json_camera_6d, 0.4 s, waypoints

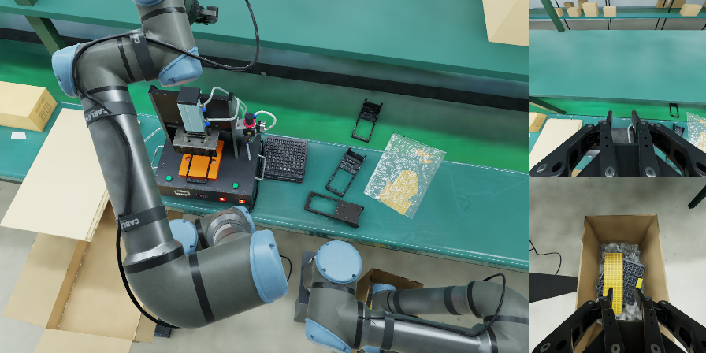R 494 582 1411, 11 12 99, 95 29 -14, 45. L -159 -366 849, 8 -24 97, 99 11 -5, 40. Camera 1899, 0 -47 -88
{"right": {"position": [0.494, 0.582, 1.411], "rotation": [0.302, -0.950, 0.085, 0.947, 0.288, -0.144], "gripper": 0.045}, "left": {"position": [-0.159, -0.366, 0.849], "rotation": [0.092, -0.966, -0.242, 0.993, 0.108, -0.054], "gripper": 0.040}}

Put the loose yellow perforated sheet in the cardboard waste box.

{"right": {"position": [0.494, 0.574, 1.391], "rotation": [0.301, -0.950, 0.084, 0.947, 0.287, -0.145], "gripper": 0.045}, "left": {"position": [-0.159, -0.366, 0.849], "rotation": [0.092, -0.966, -0.243, 0.993, 0.108, -0.054], "gripper": 0.041}}
